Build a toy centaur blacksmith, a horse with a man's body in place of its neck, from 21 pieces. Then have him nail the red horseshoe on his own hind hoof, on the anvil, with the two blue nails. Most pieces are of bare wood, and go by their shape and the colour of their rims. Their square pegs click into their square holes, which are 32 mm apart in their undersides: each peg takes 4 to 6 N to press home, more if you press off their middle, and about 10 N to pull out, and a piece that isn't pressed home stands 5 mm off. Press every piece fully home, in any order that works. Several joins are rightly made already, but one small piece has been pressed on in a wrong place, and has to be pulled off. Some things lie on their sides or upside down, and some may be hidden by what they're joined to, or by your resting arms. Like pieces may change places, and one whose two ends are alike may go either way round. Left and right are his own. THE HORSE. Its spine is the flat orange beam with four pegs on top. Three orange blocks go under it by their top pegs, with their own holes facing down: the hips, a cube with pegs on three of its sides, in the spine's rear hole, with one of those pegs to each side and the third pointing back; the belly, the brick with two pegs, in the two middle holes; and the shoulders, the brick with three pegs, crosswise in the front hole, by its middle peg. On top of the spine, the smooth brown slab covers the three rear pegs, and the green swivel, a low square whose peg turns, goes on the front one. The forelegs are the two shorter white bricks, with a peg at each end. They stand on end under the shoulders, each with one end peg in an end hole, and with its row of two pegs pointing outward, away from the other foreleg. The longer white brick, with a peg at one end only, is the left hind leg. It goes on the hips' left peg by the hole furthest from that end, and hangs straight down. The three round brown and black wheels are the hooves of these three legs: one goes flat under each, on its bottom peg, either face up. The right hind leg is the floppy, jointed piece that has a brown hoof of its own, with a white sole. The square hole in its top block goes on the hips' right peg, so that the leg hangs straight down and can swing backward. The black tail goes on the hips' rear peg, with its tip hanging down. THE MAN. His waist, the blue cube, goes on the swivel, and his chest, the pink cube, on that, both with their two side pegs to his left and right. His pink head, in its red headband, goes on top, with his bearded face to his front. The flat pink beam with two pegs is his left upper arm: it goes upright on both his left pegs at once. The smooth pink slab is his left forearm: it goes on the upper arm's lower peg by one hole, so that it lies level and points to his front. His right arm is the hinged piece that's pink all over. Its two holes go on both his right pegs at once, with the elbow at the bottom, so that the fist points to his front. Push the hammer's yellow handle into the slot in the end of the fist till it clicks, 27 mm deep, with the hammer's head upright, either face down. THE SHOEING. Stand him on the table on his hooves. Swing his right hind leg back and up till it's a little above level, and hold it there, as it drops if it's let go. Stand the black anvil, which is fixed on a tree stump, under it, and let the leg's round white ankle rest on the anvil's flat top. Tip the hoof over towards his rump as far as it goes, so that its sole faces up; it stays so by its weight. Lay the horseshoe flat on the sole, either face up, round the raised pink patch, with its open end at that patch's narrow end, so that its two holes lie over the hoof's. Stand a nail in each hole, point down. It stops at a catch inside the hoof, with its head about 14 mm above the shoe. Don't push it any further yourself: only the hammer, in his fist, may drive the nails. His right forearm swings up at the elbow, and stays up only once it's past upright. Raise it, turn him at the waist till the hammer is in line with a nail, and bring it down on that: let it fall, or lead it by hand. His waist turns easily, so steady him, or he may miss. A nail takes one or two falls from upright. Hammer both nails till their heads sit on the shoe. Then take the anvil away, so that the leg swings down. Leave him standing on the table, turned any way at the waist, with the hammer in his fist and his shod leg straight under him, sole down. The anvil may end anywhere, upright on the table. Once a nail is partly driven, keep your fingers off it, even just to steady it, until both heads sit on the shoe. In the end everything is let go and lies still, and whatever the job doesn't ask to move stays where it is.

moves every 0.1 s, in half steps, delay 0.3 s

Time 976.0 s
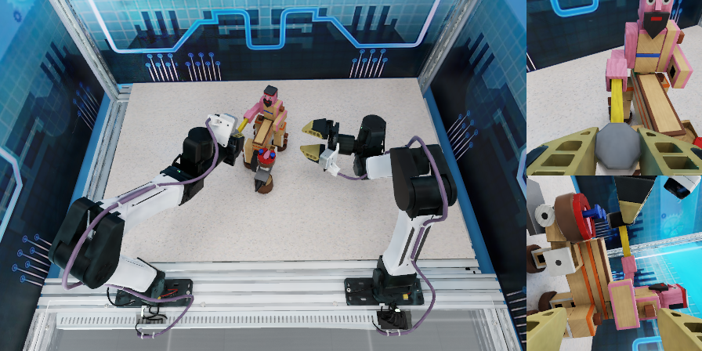C561 R521691388402501519503403523065 L479686390539535585590503457026

L511472491492478498500
L508474495494480499500
L511476498496482498500
L506478501498484497500
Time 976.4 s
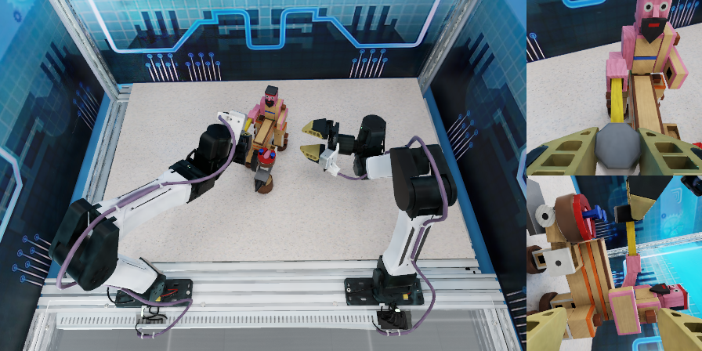C561 R521691388402501519503403523065 L483683388528542586594504467026

L502480503501488497500
L499482506502492496500
L499482506502494496500
L497482507503494498500
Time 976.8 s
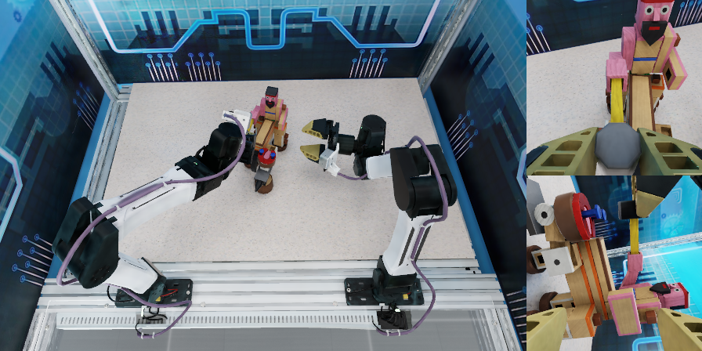C561 R521691388402501519503403523065 L485681387522545586596503474026

L497484507503494498500
L499484506505496497500
L497484507505496497500
L497484507503496498500
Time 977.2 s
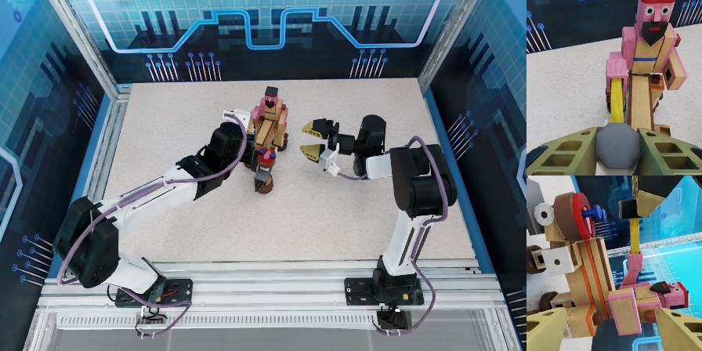C561 R521691388402501519503403523065 L485681386521546586597503475026

L497484507503496498500
L499484506505496497500
L497484507503496498500
L499484506503496498500
L497484507505496497500
L499484506505496497500
L499484506503496498500
L497484507505496497500
L497484507505496497500
L499484506505496497500
L497484507503496498500
L497484507505496497500
L499484506503496498500
L499484506503496498500
L497484507503496498500
L497484507505496497500
L499484506505496497500
L504484502503490498500
L511484498503482498500
L517484496503478498500
L516484495503474498500
L517486496504474495500
L517486496504474495500
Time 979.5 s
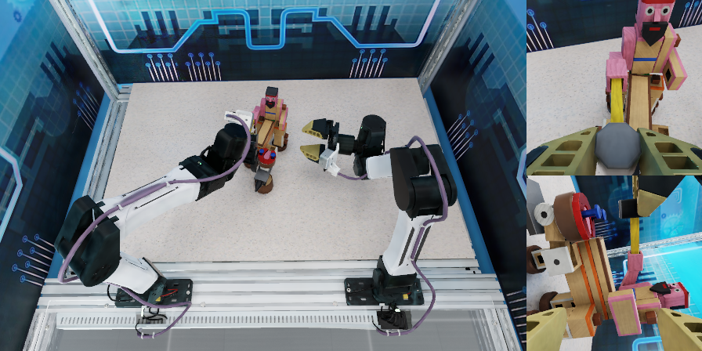C561 R521691388402501519503403523065 L486681386518546587598503478026

L517486496504474495500
L517486496504474495500
L510486501504480495500
L509486499504480495500
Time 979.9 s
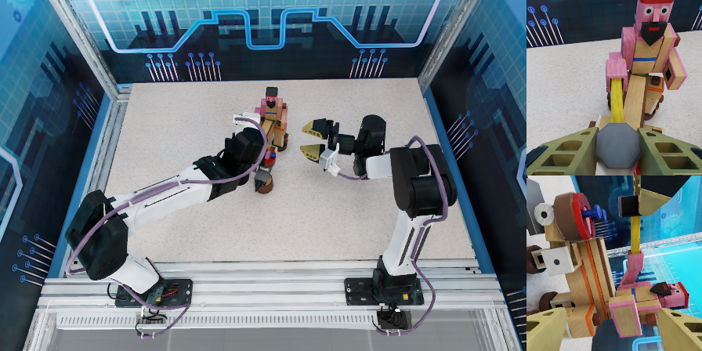C561 R521691388402501519503403523065 L490681384508546589599504489026

L510486501504480495500
L510486501503480498500
L510486501503480498500
L511486498505480497500
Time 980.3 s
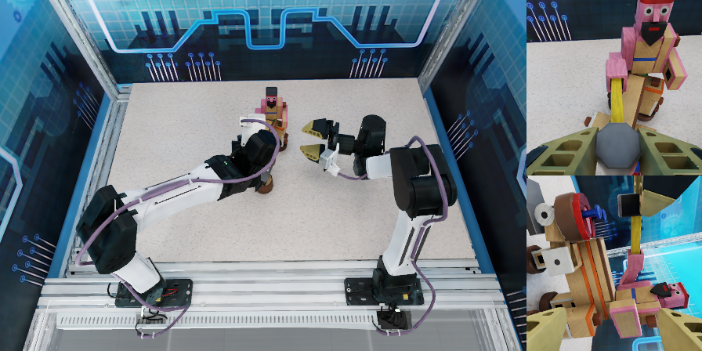C561 R521691388402501519503403523065 L492681383500546589600504498026

L511488498505482497500
L504488500505486497500
L501486502503490498500
L498486501504494500500
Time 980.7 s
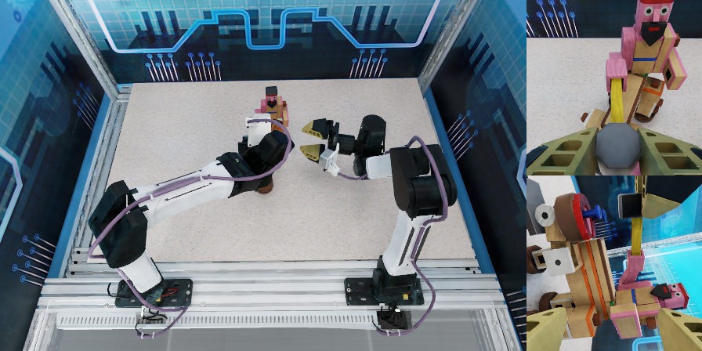C561 R521691388402501519503403523065 L494681383493546589600503506026

L498486501504494500500
L498486501504494500500
L498488501504494500500
L498486501506494501500
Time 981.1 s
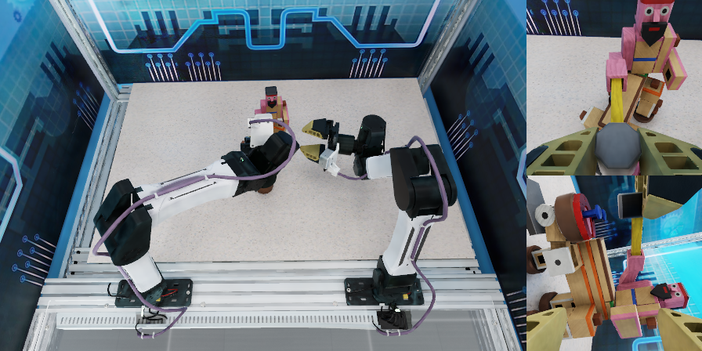C561 R521691388402501519503403523065 L495681383491546588600503508026

L497486502506496501500
L497488502506496501500
L497488502506496501500
L497488502506496501500
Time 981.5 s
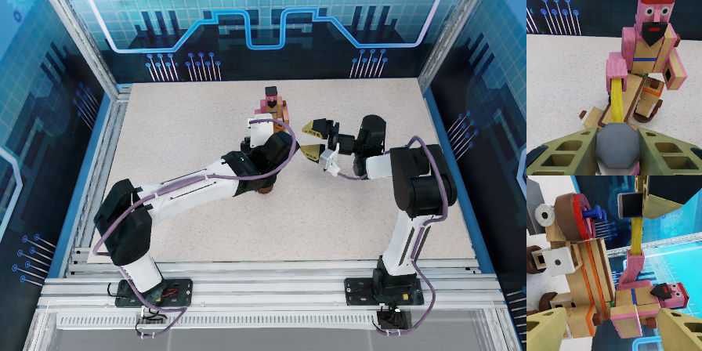C561 R521691388402501519503403523065 L495681383491546588600502509026

L497488502506496501500
L497488502506496501500
L497488502506496501500
L497488502506496501500
L498488504506496501500
L496488505504496500500
L496488505
L496488505
L496488505
L496488505
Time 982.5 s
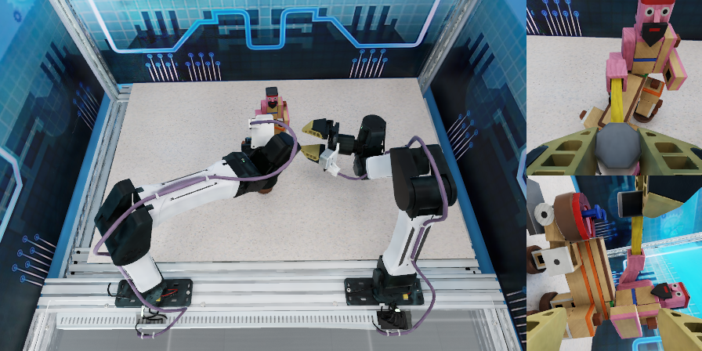C561 R521691388402501519503403523065 L495681382491546588600503509026

L496488505
L496490505
L496490505
L498492504
L498494504
L498494504
L498496504
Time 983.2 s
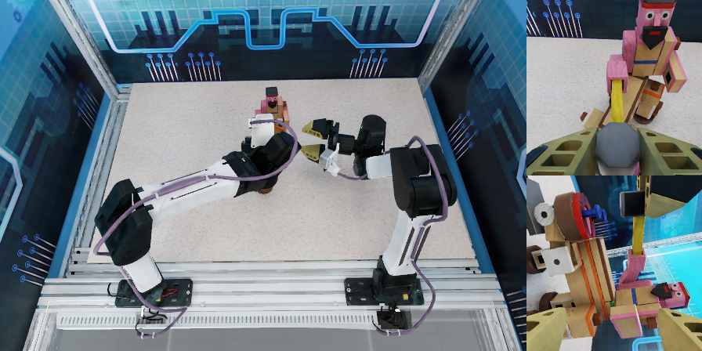C561 R521691388402501519503403523065 L495680383490545589600503509026

L497496502
L496504500506500498504
L496510498510500501500
L495518496516502499500
L493524493519504500500
L492528491521504499500
L497526488519506500500
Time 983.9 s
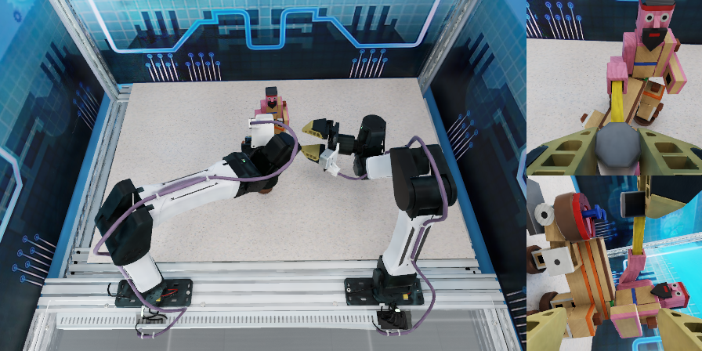C561 R521691388402501519503403523065 L495681383490543590599503510026

L499526487519506500500
L500526488514506500500
L500524488513506501500
L501522490507506500500
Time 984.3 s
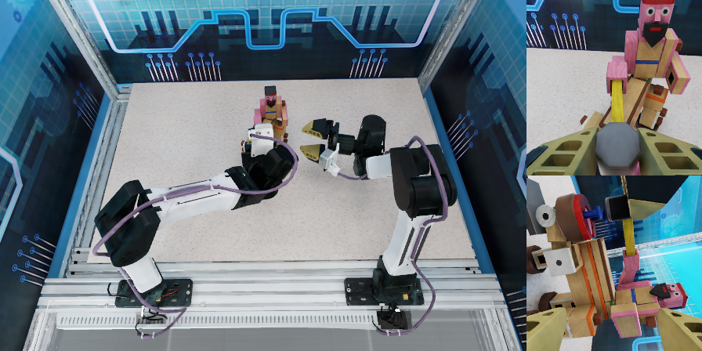C561 R521691388402501519503403523065 L494684382488533594599502512026

L500526493504506500500
L501530494502506499500
L501536494500506500500
L501540494498506501500
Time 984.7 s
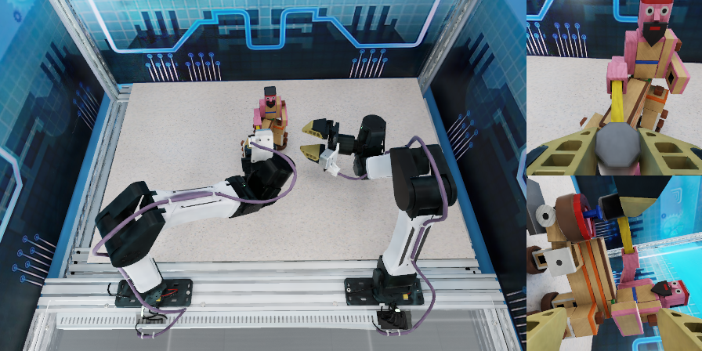C561 R521691388402501519503403523065 L494685381488526596599502512026

L501538494497508502500
L501538494497508502500
L503540493495508503500
L503540493495508503500
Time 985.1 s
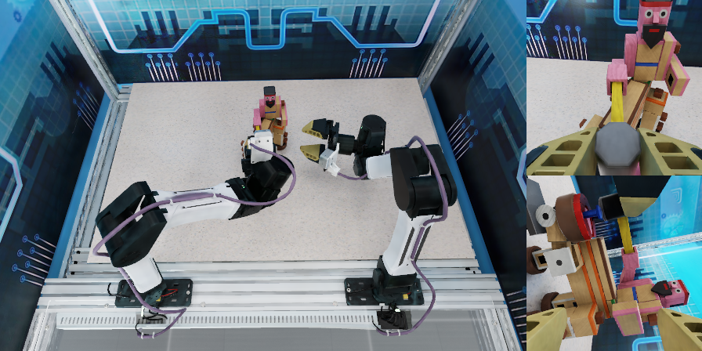C561 R521691388402501519503403523065 L494685382488524596599501512026

L501538494495508503500
L501540494493508504500
L501540494492508503500
L503540493492508503500
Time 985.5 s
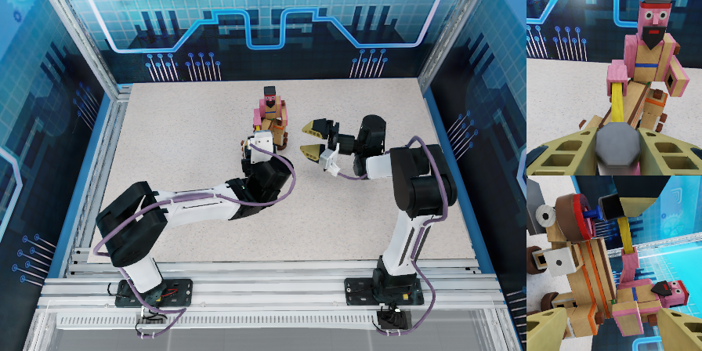C561 R521691388402501519503403523065 L494685382488523597599500512026

L501540494493508504500
L501540494493508504500
L501540494493508504500
L501540494492508503500
L501540494492508503500
L501538494493508504500
L503538493493508504500
L501538494492506505500
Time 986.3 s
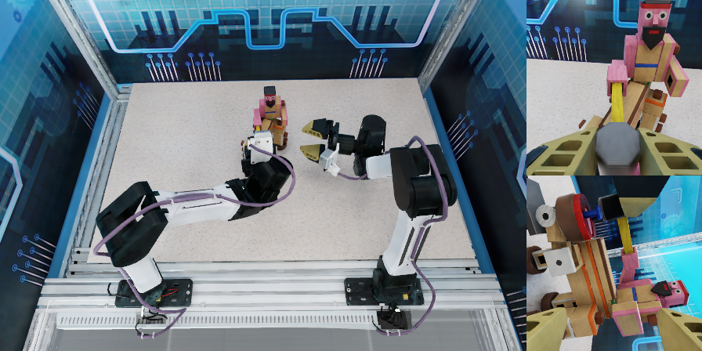C561 R521691388402501519503403523065 L494685382488523597599500512026

L501538494492506505500
L501538494492506505500
L503538493492506505500
L503538493492508505500
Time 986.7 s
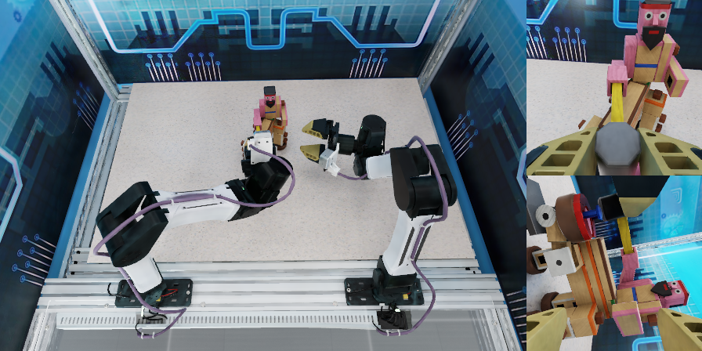C561 R521691388402501519503403523065 L494685382489522597599499512026

L501538494492506505500
L501538494492506505500
L501538494492506505500
L501538494492506505500
L501538494492506505500
L501536494492506505500
L501534494492506505500
L501528494492506505500
L501528494493506507500
L501528494491506508500
L500534493488508510500
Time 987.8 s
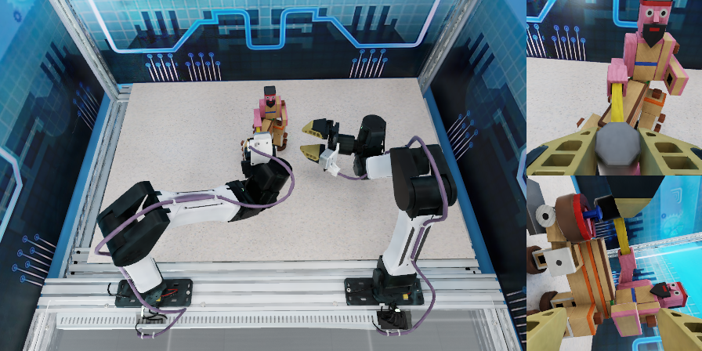C561 R521691388402501519503403523065 L494686382489522597599498512026

L500540493487508513500
L499546491485508514500
L498552489485508517500
L498558489481510519500
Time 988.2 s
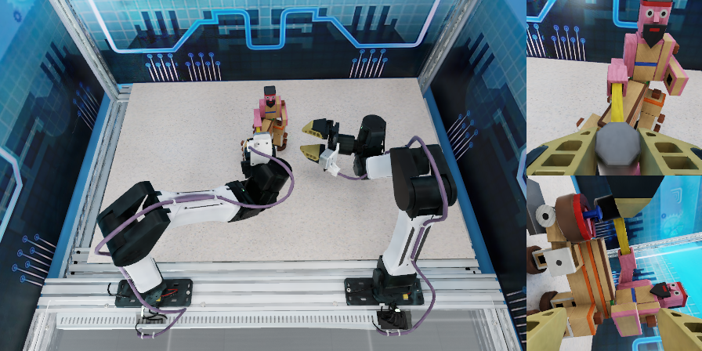C561 R521691388402501519503403523065 L494687382489522597599498512026

L497562488481510522500
L499562487481510522500
L499562487481510522500
L497562488481510522500
L497562488481510522500
L497562488481510522500
L497562488481510522500
L499562487481510522500
L498556489481510519500
L498550489483508518500
L498550489483508518500
L498550489483508518500
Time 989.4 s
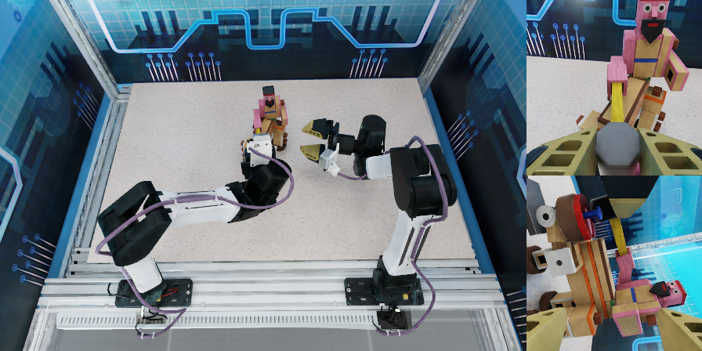C561 R521691388402501519503403523065 L494688381489522597599498511026

L499538491486508516500
L500524493490506514500
L500512496494504509500
L501498497497502507500
L502490499490504506500
L500484500483504506500
L502472503479504504500
L502464503475504502500
L504462502474504500500
L504460502471502499500
L505458504472500497500
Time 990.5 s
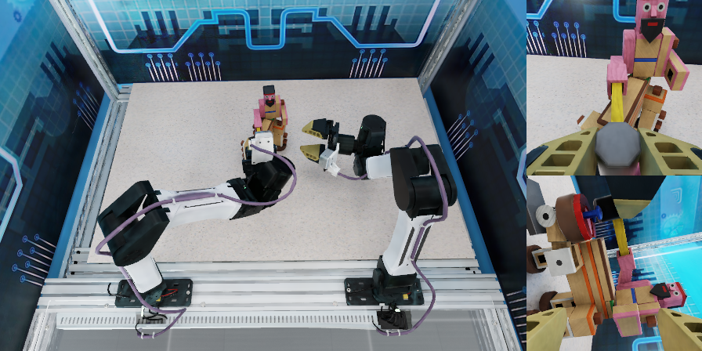C561 R521691388402501519503403523065 L495686382488526596599501512026

L508458505472498494500
L507468503480498494500
L504476502487500494500
L503482501492502495500
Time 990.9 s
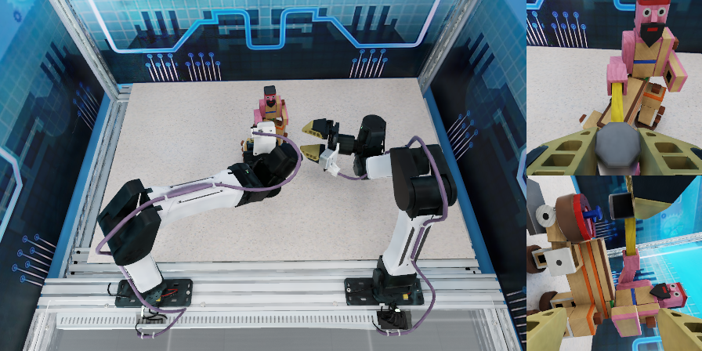C561 R521691388402501519503403523065 L495683382486537592599504513026

L503482501495502496500
L503482501496502498500
L503482501496502498500
L504482502496504498500
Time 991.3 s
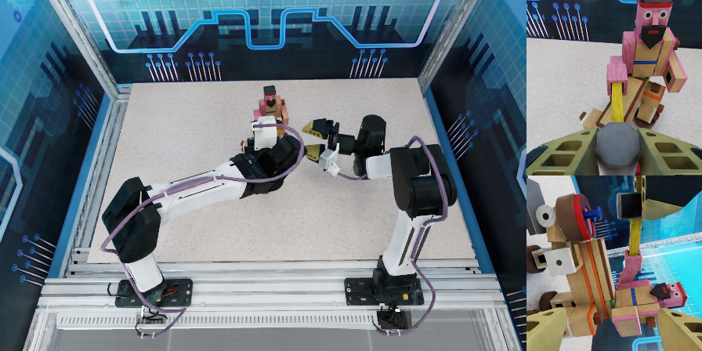C561 R521691388402501519503403523065 L496681383485542590599503515026

L504482502496504498500
L503482501496504498500
L503484501494504499500
L503484501494504499500
L503482501
L503482501
L503482501
L504482502
L504480502
L504482502
L503482501
L503480501
L503482501
L503482501
L504482502
L503482501
L503482501
L503482501
L507482500496498498500
L512484500496496498500
L515488497499492498500
L512490497499488498500
L512490497500488500500
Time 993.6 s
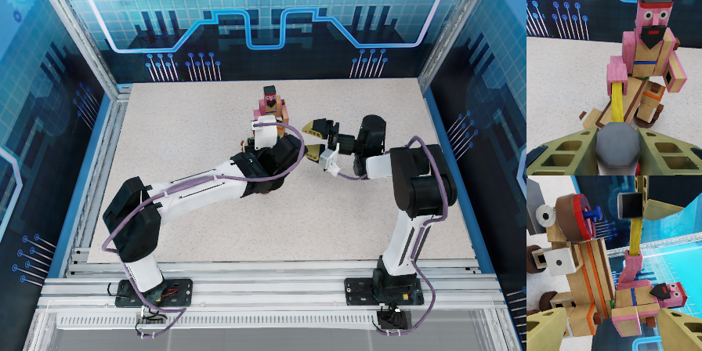C561 R521691388402501519503403523065 L496681383485543589599503516026

L512492497499488498500
L511492495499488498500
L513492494501486497500
L513492494502486499500
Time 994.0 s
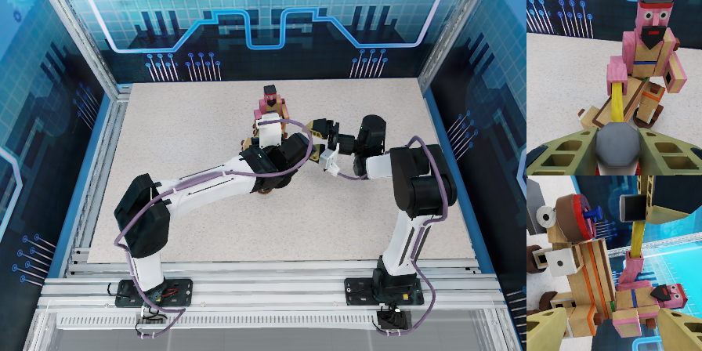C561 R521691388402501519503403523065 L498681383480544588598503521026

L513492494502486499500
L507492496499490498500
L502492496
L501492497
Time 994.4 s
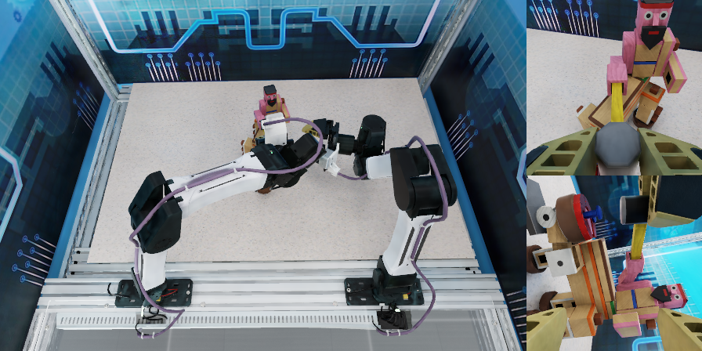C561 R521691388402501519503403523065 L500681383474543586596503527026

L502492496
L502492499
L503492501
L503492501
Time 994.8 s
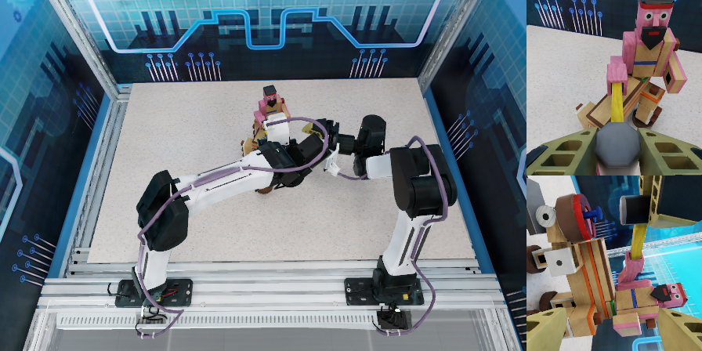C561 R521691388402501519503403523065 L500681383472544585595502530026

L503490501
L503492501
L503492501
L502492499
L502492499
L503492501
L503492501
L503492501
L503492501
L503492501
L502492499
L502492499
L502492499
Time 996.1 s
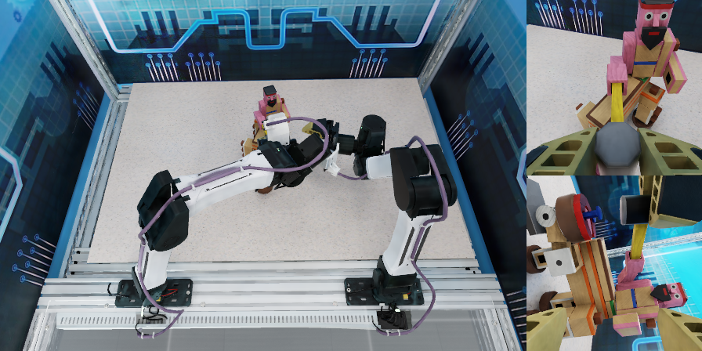C561 R521691388402501519503403523065 L501681383471544585595502531026

L502492499
L500492500
L500492500
L502492499
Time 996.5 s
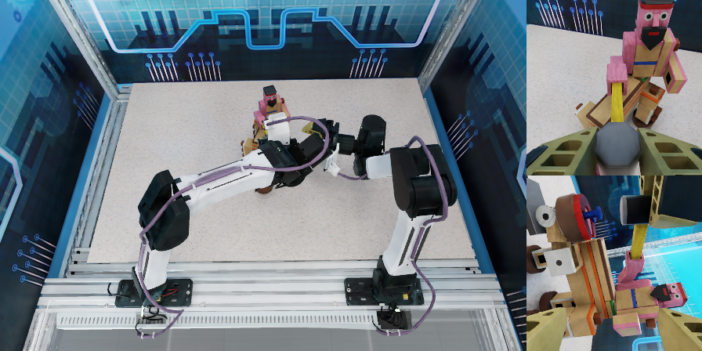C561 R521691388402501519503403523065 L501681383471544585595502531026

L500492500
L502500496507500500500
L504506495510500501500
L502516492515500505500
L502522489519500504500
L502526489520500506500
L502526489520500506500
L502528492518502505500
